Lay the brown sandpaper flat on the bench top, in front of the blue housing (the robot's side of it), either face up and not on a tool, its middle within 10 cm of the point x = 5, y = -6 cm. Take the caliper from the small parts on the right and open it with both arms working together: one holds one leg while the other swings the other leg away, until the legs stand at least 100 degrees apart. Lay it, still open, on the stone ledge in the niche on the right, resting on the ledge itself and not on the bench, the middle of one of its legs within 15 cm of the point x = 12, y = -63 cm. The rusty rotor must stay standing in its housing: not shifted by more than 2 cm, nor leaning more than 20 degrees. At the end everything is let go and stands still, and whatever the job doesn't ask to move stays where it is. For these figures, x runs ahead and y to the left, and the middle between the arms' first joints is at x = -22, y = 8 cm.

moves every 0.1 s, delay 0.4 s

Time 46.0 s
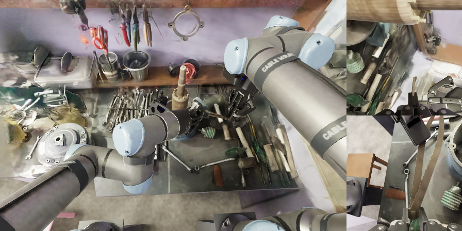C559 R556637328474586456481541589018 L532630329569550552528415544002

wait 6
R500500499498506497490
R500500499496512494490
R500500499494517491490
R499500499493521489490
R499500499492522488490
R499500500492523488490
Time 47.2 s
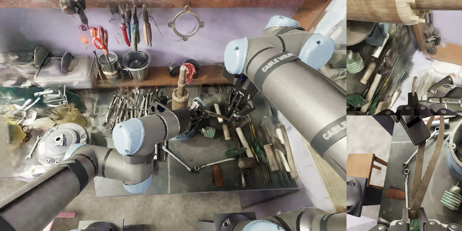C559 R556637328474586456482541589018 L532630329569550552529415544002

R499499500492524488490
R500500501492524488490
R500500501494518491490
R500500501496513494490
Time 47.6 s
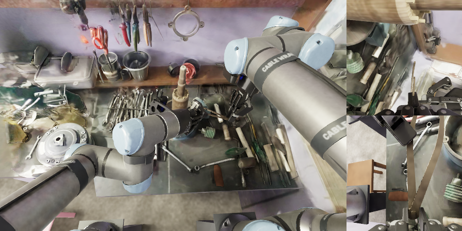C559 R556637327474585455500547588018 L532630329569550552529415544002

R500500501497507496490
R500500501499504498490
hold
hold
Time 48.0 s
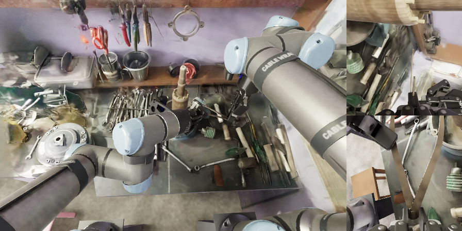C559 R556637327474585455521551584018 L532630329569550552529415544002

hold
hold
R500500501500500500514
R500500500500499500508
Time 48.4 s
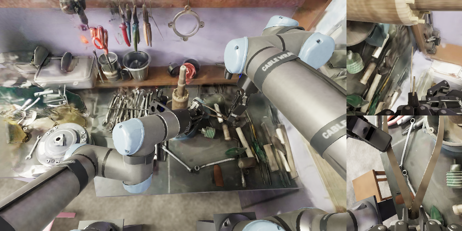C559 R556637327474585454526552582018 L532630329569550552529415544002

R500500500500499500508
R500500500500499500508
R500500500500499500508
hold
